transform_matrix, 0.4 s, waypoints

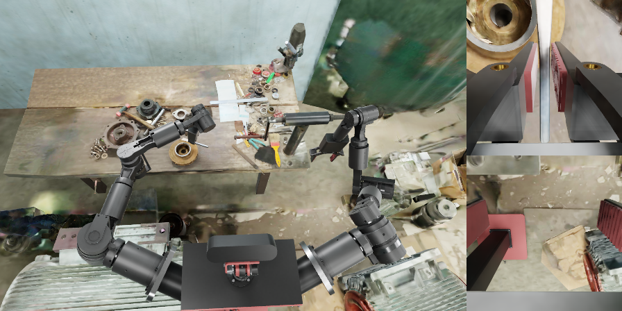R 450 -431 153, 3 1 -100, -2 -100 -1, 86. L 615 193 97, 18 17 -97, 91 -41 10, 12. Camera -136 30 1343, 47 -3 -88, -4 -100 1
right matrix: 0.999 -0.017 0.033 0.450 -0.017 -1.000 0.014 -0.431 0.033 -0.015 -0.999 0.153; gripper: 0.086
left matrix: 0.379 0.908 0.178 0.615 0.898 -0.407 0.165 0.193 0.223 0.097 -0.970 0.097; gripper: 0.012

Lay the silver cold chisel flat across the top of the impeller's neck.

right matrix: 0.999 -0.016 0.033 0.450 -0.017 -1.000 0.014 -0.431 0.033 -0.014 -0.999 0.153
left matrix: 0.130 0.977 0.169 0.600 0.951 -0.172 0.257 0.236 0.280 0.127 -0.951 0.104; gripper: 0.000
